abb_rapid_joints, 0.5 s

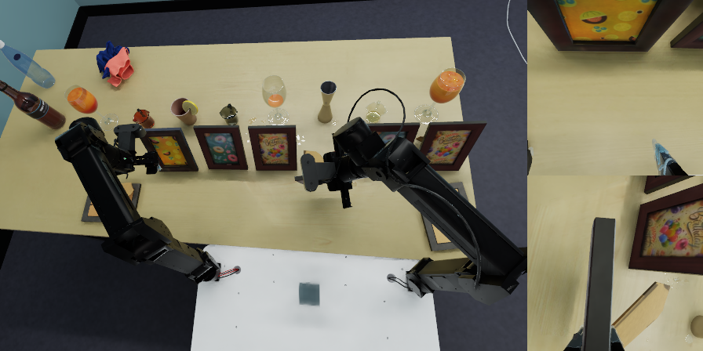R joints 43 87 92 -67 -16 -55, 234 -29 235, 13 52 -84, 96 14 23, 13. L joints 38 98 102 -89 10 36, 268 468 196, 17 -7 -98, 1 -100 8, 77. Camera -14 11 943, 33 14 -93, 5 -99 -13
T_ROB_R: MoveAbsJ [43.0,86.7,92.1,-66.7,-15.9,-55.5], vmax, fine, tool0;
T_ROB_R: g_MoveTo 12.9;
T_ROB_L: MoveAbsJ [38.1,97.5,102.5,-89.5,10.2,36.1], vmax, fine, tool0;
T_ROB_L: g_MoveTo 77.1;

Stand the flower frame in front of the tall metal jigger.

T_ROB_R: MoveAbsJ [26.0,105.6,113.0,-84.8,-36.1,-59.4], vmax, fine, tool0;
T_ROB_R: g_MoveTo 0.0;
T_ROB_L: MoveAbsJ [46.9,106.9,107.2,-88.8,9.3,64.7], vmax, fine, tool0;
T_ROB_L: g_MoveTo 76.5;
